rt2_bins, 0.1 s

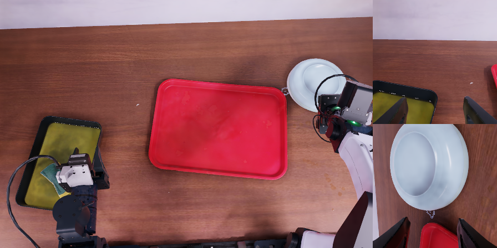R 375 -371 121, 63 -20 -75, -77 -5 -63, 40. L 253 264 165, 98 6 -16, 6 -100 -1, 48. Camera 29 28 902, 37 -1 -93, -4 -100 0

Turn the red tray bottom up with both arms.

0 129 131 126 127 131 141 148 135 123 124 124 142 123 148
